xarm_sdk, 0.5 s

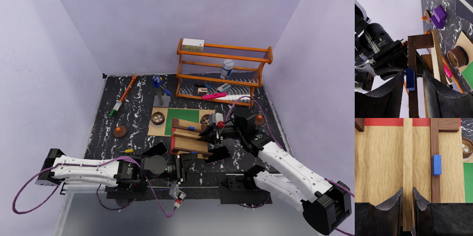R 162 -58 200, 5 97 -22, 100 -5 0, 12. L 64 -24 225, 16 -92 -35, 13 37 -92, 26. Camera -117 18 845, 51 3 -86, 0 -100 -4
right.set_servo_cartesian([161.6, -58.0, 199.5, -179.4, -77.3, 86.6])
right.set_gripper_position(112)
left.set_servo_cartesian([64.3, -24.0, 224.5, -111.1, 10.3, -174.2])
left.set_gripper_position(242)

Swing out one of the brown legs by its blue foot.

right.set_gripper_position(0)
left.set_servo_cartesian([44.1, 22.8, 249.6, -116.4, 4.7, -171.8])
left.set_gripper_position(240)
